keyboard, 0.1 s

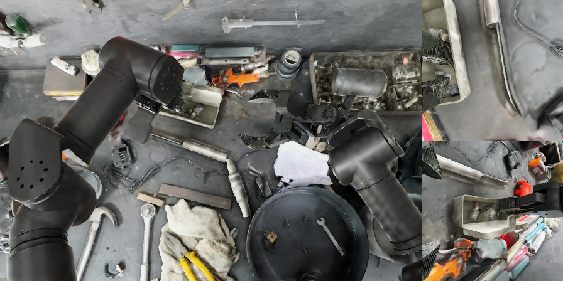R 75 908 263, -75 62 22, 28 0 96, 87. L -102 952 310, 6 99 11, -90 0 44, 20. Camera 990, 0 98 22, 100 0 0

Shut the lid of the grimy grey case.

L> r1
